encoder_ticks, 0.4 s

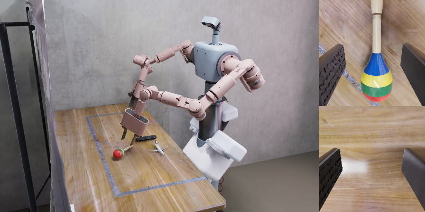R joints -32 66 39 -103 44 106 55, 490 -255 142, 36 0 -93, -1 -100 0, 62. L joints -142 -91 149 -63 -41 73 87, 623 136 83, 26 -27 -93, -63 68 -37, 57. Camera 983 1680 873, -32 -88 -34, -94 34 0
1681,2800,2487,880,2553,3254,2678,62,437,1016,3741,1336,1585,2876,3043,57

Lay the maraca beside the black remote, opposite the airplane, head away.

1681,2800,2487,880,2553,3254,2678,62,454,963,3717,1455,1615,2808,3105,34
